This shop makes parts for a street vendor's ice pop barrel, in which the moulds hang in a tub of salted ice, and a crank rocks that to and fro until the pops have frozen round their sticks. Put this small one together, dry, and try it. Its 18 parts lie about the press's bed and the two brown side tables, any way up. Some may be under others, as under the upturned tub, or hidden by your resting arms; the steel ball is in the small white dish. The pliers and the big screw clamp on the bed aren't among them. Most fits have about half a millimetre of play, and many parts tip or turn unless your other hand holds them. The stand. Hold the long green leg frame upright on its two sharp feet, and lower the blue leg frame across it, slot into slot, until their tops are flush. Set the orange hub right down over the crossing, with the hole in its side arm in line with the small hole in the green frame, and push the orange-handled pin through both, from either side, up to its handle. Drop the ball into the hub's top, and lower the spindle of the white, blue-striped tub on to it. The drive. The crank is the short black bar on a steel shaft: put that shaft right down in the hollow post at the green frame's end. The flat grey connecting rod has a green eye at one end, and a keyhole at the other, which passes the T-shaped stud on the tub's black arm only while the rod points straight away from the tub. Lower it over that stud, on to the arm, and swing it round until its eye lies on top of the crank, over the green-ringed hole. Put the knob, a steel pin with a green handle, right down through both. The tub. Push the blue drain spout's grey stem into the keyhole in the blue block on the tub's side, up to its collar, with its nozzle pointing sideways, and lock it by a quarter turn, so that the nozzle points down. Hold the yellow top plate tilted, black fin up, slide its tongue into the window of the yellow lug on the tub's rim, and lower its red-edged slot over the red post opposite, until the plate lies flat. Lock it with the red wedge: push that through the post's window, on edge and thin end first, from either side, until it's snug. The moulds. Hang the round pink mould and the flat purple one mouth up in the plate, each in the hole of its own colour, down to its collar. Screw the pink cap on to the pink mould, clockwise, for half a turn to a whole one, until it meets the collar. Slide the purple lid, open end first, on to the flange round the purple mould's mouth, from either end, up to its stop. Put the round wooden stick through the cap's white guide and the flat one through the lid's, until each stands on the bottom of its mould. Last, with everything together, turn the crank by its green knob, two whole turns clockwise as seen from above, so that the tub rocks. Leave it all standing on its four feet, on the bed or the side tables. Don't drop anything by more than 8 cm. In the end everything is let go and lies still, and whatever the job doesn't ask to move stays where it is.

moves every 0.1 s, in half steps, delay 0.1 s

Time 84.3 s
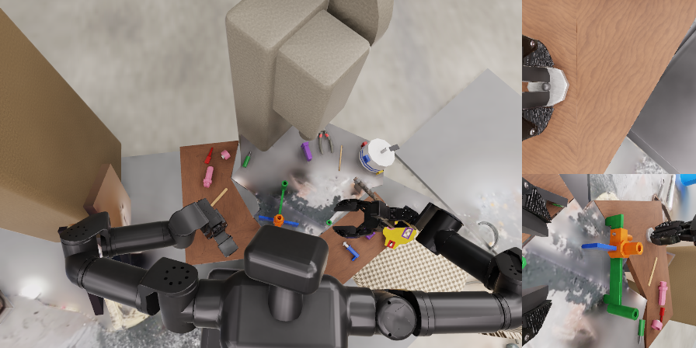C571 R561803310419558510513500599055e642710246 L459820302500600500420500440010e387726270

L499500502500500500492
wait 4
L504470500
L507438499
L539418508
L564414512
L592422516
